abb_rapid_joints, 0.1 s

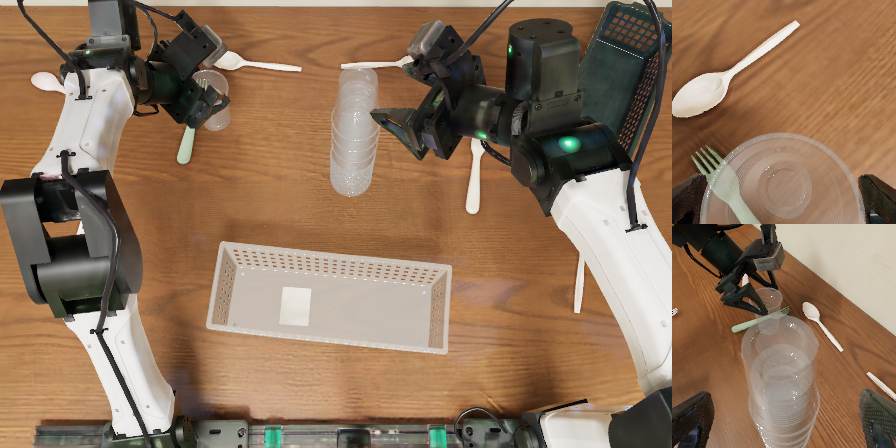R joints 15 88 77 -22 -39 -22, 398 -42 302, 47 76 -44, 85 -53 -1, 71. L joints 6 125 101 -38 31 47, 525 226 116, 45 -46 -77, -74 -68 -2, 73. Camera 25 35 904, 33 -1 -94, 0 -100 1
T_ROB_R: MoveAbsJ [15.1,87.6,76.5,-22.1,-38.7,-22.3], vmax, fine, tool0;
T_ROB_R: g_MoveTo 71.5;
T_ROB_L: MoveAbsJ [5.6,124.9,101.3,-38.4,31.3,46.9], vmax, fine, tool0;
T_ROB_L: g_MoveTo 72.6;

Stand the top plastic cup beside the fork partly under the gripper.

T_ROB_R: g_MoveTo 71.4;
T_ROB_L: MoveAbsJ [5.6,125.8,99.2,-36.6,30.2,46.3], vmax, fine, tool0;
T_ROB_L: g_MoveTo 71.1;
